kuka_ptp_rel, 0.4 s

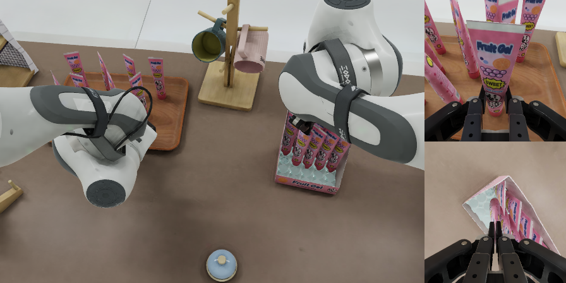R joints 64 12 -40 -107 6 118 -25, 541 -142 159, 3 -1 -100, 75 -66 3, 5. L joints -13 6 -12 -139 130 146 -150, 586 287 63, 86 15 -50, 18 -98 0, 28. Camera 2 2 851, 57 7 -82, 12 -99 -1

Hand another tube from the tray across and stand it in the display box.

R: PTP_REL {A1 0.05, A2 -0.05, A3 -0.03, A4 -0.11, A5 -0.03, A6 0.07, A7 0.03}
R: GRIP(0.0)
L: PTP_REL {A1 -0.06, A2 -0.21, A3 -0.02, A4 -0.16, A5 -0.55, A6 0.10, A7 0.54}
L: GRIP(0.0)
